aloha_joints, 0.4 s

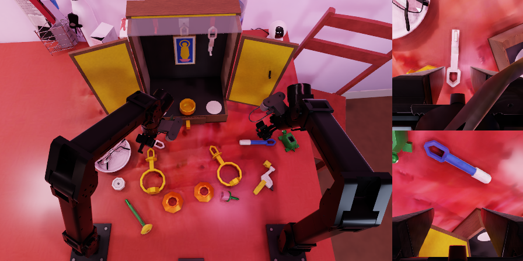R joints -1 97 73 -48 -17 -30, 370 -258 105, 28 29 -92, -56 83 9, 65. L joints -30 116 90 -62 -9 80, 351 140 57, 10 12 -99, 94 -34 5, 36. Camera -5 -4 861, 43 -2 -90, 0 -100 2
[-0.520, 2.018, 1.564, -1.087, -0.150, 1.401, 0.41, -0.024, 1.699, 1.267, -0.834, -0.292, -0.532, 0.74]

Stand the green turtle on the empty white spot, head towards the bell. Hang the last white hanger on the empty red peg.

[-0.525, 2.054, 1.590, -1.115, -0.154, 1.451, 0.40, -0.197, 1.879, 1.441, -1.073, -0.097, -0.581, 0.75]
